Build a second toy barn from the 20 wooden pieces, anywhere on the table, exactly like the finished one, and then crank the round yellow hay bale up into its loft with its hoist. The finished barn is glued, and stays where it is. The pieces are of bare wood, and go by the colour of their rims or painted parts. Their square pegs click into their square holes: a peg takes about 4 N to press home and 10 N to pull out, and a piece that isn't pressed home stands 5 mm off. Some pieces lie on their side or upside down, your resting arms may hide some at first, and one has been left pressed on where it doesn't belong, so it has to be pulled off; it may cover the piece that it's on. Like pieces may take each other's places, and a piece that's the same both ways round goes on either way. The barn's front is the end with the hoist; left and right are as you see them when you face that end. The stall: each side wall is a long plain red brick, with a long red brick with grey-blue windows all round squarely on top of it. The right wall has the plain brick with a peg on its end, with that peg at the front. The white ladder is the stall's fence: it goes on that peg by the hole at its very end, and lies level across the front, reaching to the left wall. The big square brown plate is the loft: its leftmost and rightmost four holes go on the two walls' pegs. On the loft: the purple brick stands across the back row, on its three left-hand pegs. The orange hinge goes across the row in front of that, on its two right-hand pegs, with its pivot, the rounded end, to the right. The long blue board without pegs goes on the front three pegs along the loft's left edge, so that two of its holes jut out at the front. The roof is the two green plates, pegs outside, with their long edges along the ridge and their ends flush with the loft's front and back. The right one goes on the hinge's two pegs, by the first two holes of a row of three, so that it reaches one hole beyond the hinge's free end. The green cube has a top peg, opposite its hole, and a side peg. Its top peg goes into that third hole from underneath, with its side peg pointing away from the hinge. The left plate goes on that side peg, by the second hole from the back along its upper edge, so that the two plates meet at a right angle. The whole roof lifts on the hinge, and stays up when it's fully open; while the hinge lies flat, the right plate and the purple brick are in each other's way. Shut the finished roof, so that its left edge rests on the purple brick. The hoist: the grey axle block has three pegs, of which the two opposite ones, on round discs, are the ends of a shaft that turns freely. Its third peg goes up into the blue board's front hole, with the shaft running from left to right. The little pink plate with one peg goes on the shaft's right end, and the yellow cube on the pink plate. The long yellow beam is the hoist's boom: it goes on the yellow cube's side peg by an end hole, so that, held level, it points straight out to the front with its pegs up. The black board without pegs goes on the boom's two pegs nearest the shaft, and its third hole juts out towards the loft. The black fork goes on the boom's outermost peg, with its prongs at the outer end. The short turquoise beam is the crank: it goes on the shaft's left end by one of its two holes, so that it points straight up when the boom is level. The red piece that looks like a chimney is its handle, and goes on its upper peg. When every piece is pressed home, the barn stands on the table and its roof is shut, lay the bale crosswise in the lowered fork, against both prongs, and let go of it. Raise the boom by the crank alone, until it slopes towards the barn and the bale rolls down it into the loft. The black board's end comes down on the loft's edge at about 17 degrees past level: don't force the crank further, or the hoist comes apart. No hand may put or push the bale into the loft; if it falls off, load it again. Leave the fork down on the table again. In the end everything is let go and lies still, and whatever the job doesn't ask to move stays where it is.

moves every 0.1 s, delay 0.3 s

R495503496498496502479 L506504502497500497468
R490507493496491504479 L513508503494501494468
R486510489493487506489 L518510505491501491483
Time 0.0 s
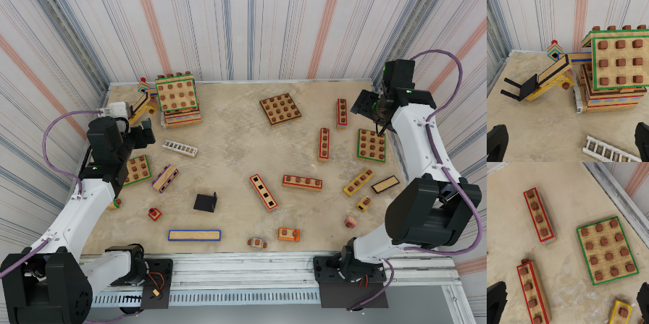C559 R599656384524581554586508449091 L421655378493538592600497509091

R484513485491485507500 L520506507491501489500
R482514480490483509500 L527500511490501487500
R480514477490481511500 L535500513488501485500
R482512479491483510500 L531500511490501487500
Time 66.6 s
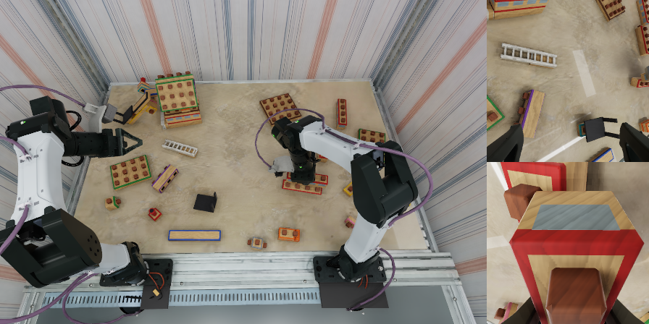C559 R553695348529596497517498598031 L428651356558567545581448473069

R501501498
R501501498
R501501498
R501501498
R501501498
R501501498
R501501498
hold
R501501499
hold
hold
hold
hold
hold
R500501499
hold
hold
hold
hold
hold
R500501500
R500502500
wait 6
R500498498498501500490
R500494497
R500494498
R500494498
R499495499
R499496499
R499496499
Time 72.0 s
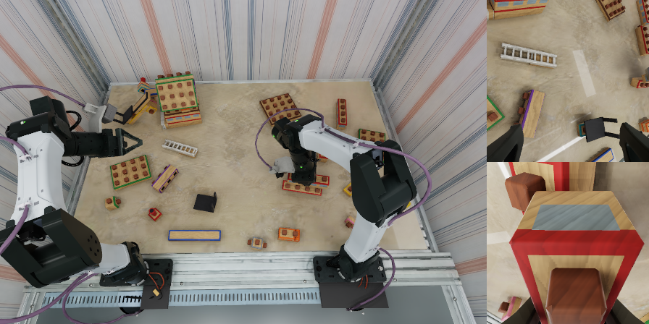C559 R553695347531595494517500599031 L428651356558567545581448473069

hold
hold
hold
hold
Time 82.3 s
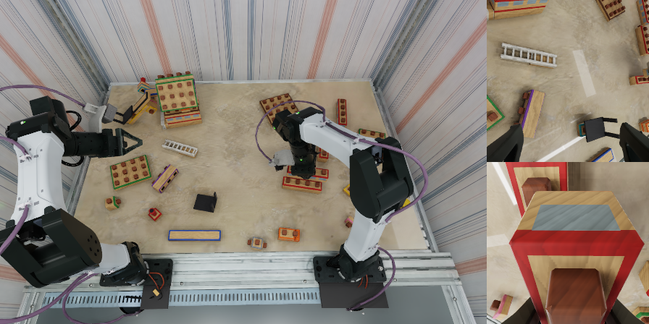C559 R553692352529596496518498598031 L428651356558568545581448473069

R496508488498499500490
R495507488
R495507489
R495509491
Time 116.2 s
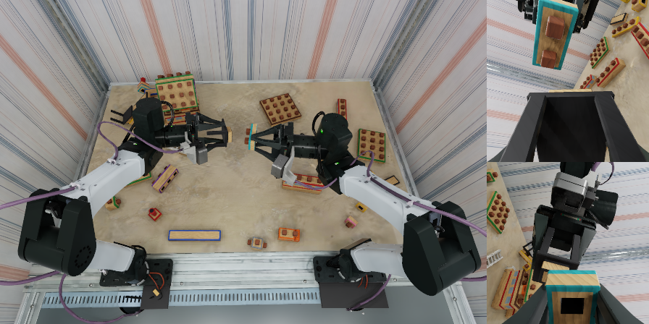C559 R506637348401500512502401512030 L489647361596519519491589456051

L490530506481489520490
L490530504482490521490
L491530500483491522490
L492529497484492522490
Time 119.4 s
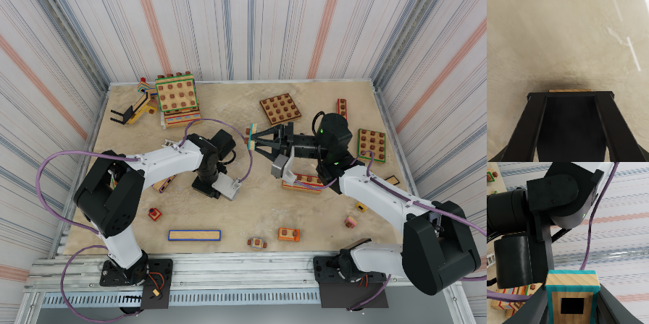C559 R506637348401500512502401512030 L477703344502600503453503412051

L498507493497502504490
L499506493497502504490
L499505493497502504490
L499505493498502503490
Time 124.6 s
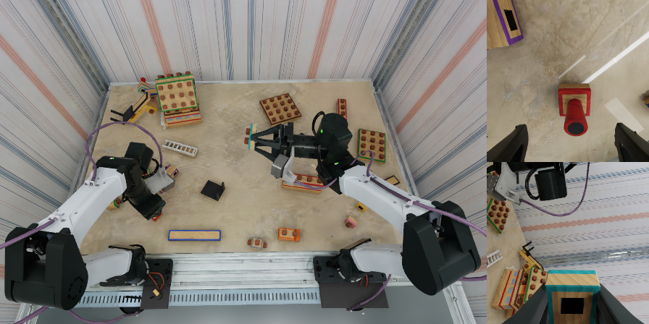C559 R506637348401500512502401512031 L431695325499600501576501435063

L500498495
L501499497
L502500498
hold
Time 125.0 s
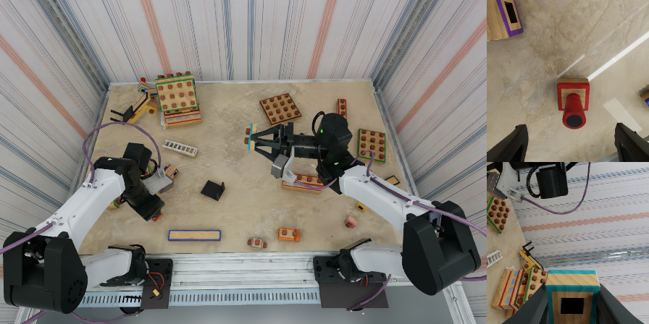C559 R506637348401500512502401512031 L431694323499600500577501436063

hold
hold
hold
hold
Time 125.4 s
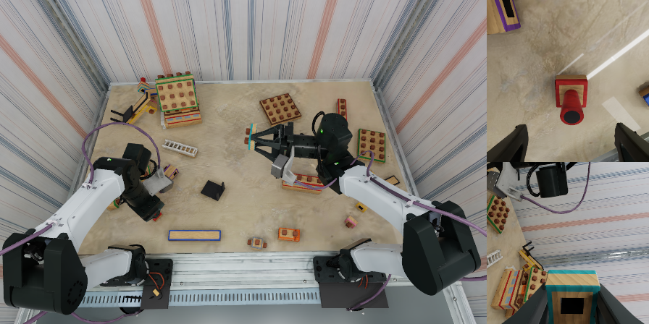C559 R506637348401500512502401512031 L431694323499600499577500436063

hold
hold
L500507504502501499500
L501514507503501499500
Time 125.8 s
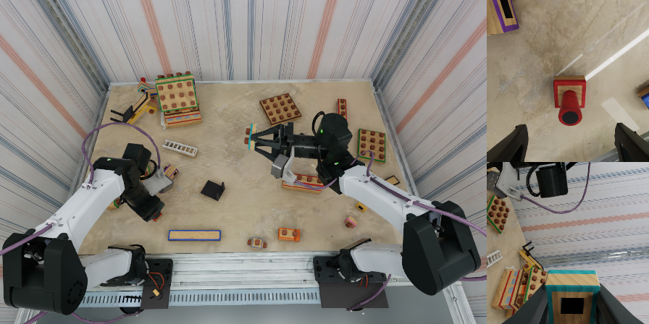C559 R506637348401500512502401512031 L431694323500600499577500436063

L501520508504501499500
L501521513505501499500
L501515514505502499500
L501513514504502499500
L501513513504501500500
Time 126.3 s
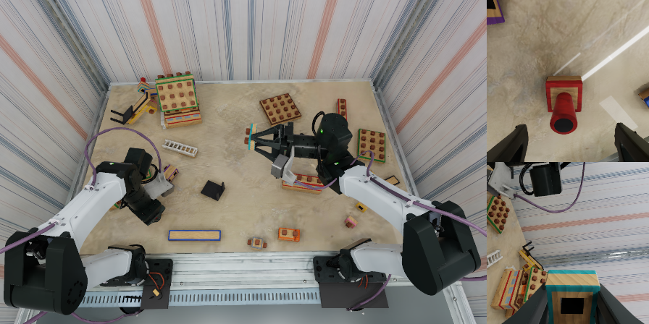C559 R506637348401500512502401512031 L431699321500600498577499436063

L501514510503501500500
L500514509
L500512509503502500500
L500510509503502500500
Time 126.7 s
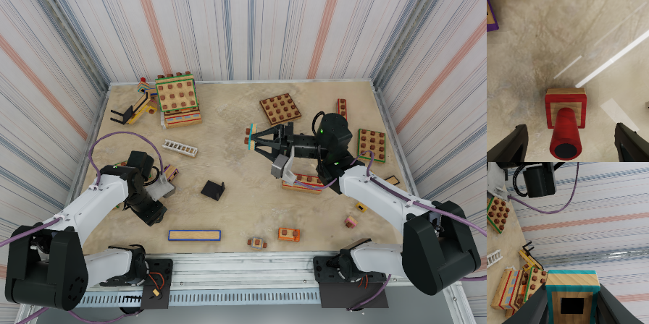C559 R506637348401500512502401512031 L431703322501600499577499436063

L500509508502501500500
L500509507
L500508507501501500500
L500506507
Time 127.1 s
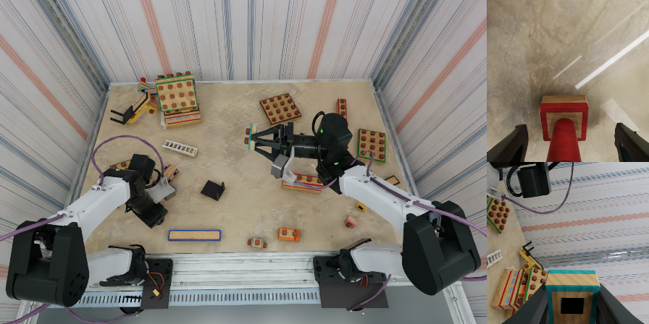C559 R506637348401500512502401512031 L431705321501600499577499436063

L500504507
L500503507
L500503507
L500503506
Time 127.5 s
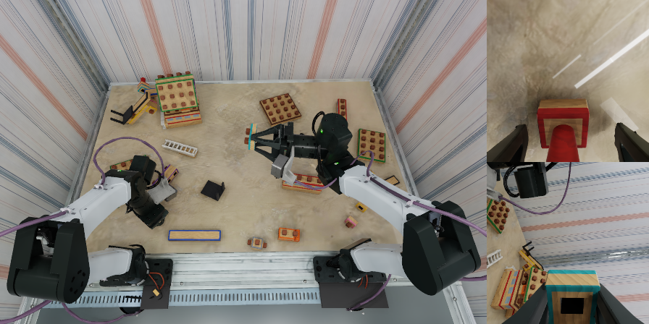C559 R506637348401500512502401512031 L431707321501600498577498436063

L500502504
L500501503
hold
hold
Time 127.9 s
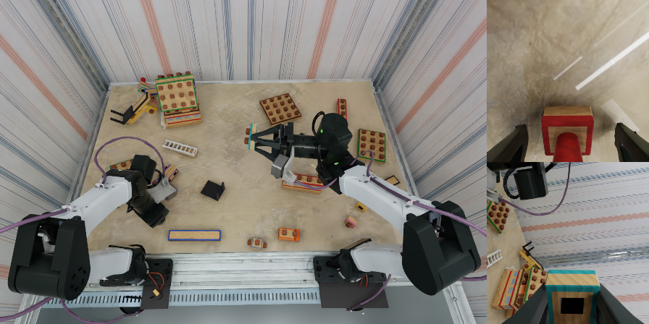C559 R506637348401500512502401512031 L431707323501600500577499436063

hold
L499500499500501500460
L500500499500500500460
L500500499500500500460
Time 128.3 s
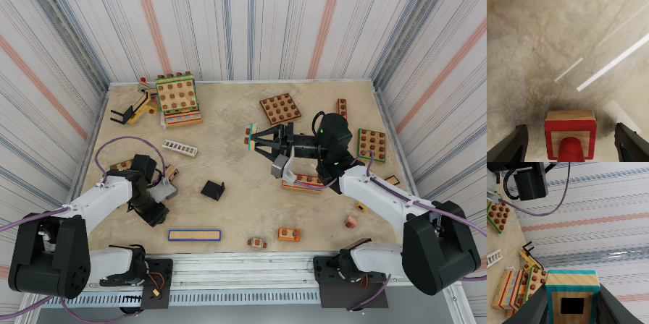C559 R506637348401500512502401512031 L431707323501600500576499435063

L500500499500500500470
L500499500500500500470
L500499500500500500470
hold
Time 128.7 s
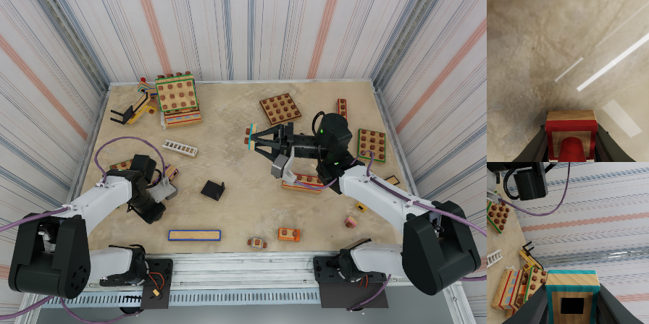C559 R506637348401500512502401512031 L431707323501600500576499435030

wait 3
L504487502501501498490
L508475504501502495490
L514472514505505493490
L518472524508506491490
L520477527510507490490
L522480528510508489490
L528474536514510487490
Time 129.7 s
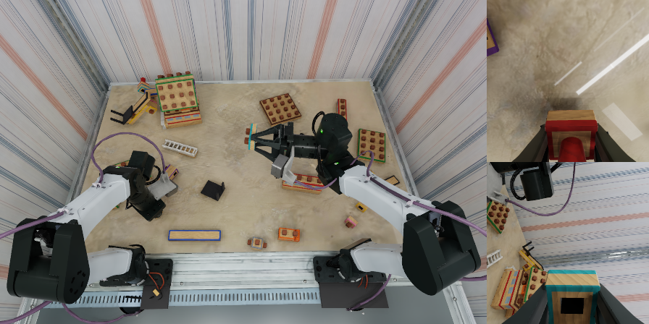C559 R506638348401500512502401512031 L433703325505600503575498434030

L534468546518512485490
L538462551521514483490
L540459552522515483490
L541456549522516483490
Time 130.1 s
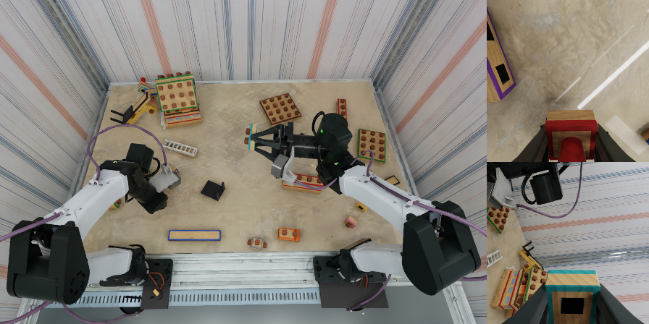C559 R506638348401500512502401512031 L439697333517598511570496428030

L542454547522517483490
L541451544523518483490
L541449542524518484490
L541446539524518484490
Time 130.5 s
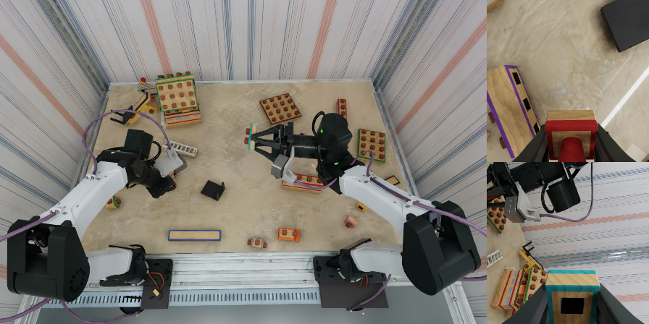C559 R506638348401500512502401512031 L448687345533591525560500420030

L541443537525519484490
L541441534525519485490
L540439532526519485490
L540438528526520486490
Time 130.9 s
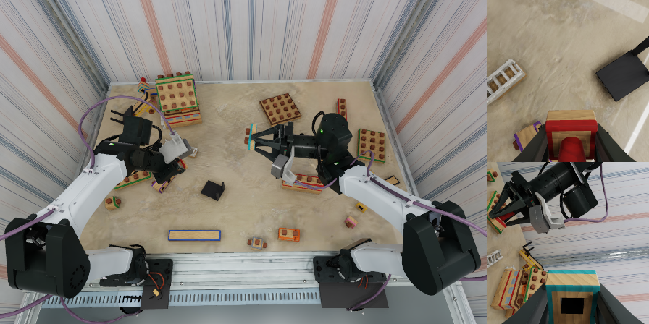C559 R506638348401500512502401512031 L457676354549580534548508413031

L538436526527520486490
L538438524528520486490
L537439522528520486490
L536445519529520487490
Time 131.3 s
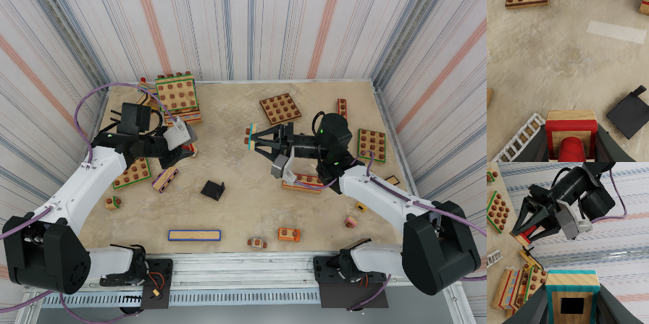C559 R506638348401500512502401512031 L466662361563567539536520409031

L536448518530520487490
L535453515530521487490
L534456513531521488490
L532460510531521488490
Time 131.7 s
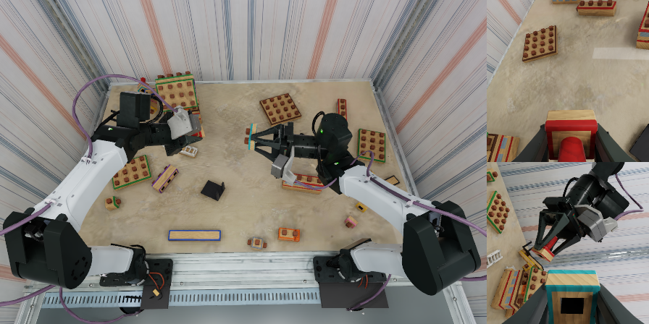C559 R506638348401500512502401512031 L474652366576551540524535410031

L531462507531520489490
L529467502530520489490
L527473498529520490490
L525478494528520491490
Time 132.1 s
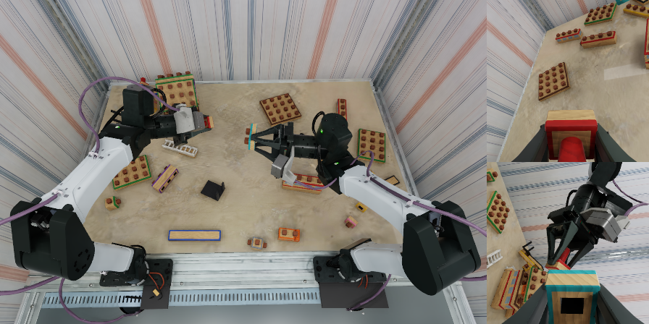C559 R506638348401500512502401512031 L481644369586535536514553416031

L523481492528520491490
L522482489529520491490
L521484486529520492490
L519485483529520492490
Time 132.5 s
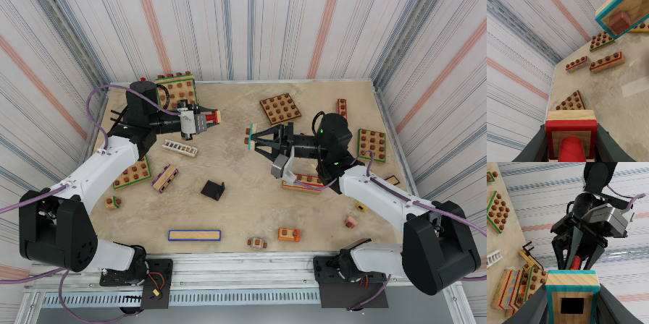C559 R506638348401500512502401512031 L487640369594521528506570428031

L517487482529520493490
L515490480528519493490
L514493478528519493490
L513496476528519493490
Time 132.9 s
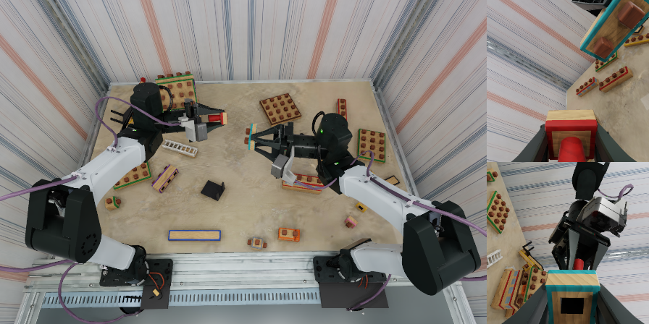C559 R506638348401500512502401512031 L491638366598510515500584446031

L511497475528518494490
L509499476526517494490
L508501478523515495490
L507503482519512496490
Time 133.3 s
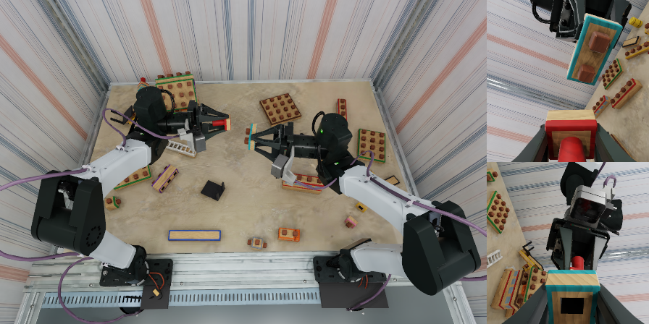C559 R506638348401500512502401512031 L494638361600503500497594466031

L509503487513508497490
L510503491509505498490
L512504494506504499490
L512504496503502499490
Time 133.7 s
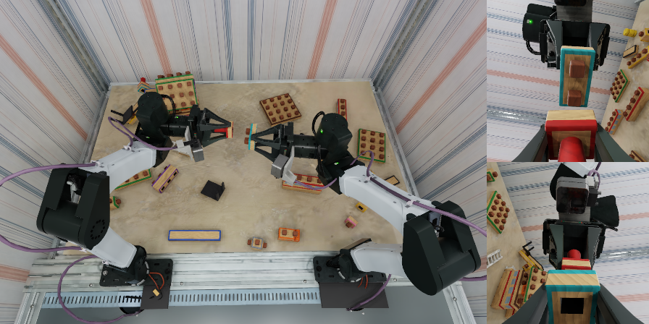C559 R506638348401500512502401512031 L495638356599500488498599483031

L513504498
L512503499
L509502501
L507501502
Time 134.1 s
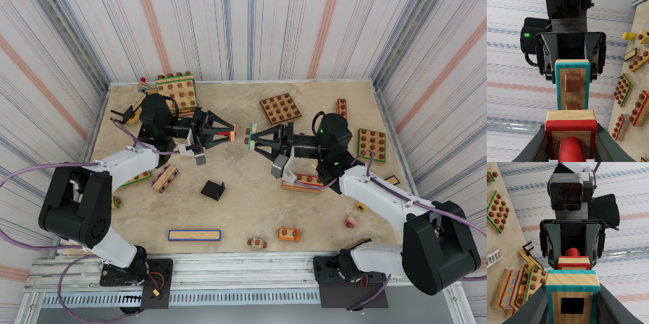C559 R506638348401500512502401512031 L497639354599500485498599488031

L506501503
L506501503
L506501503
L505500503
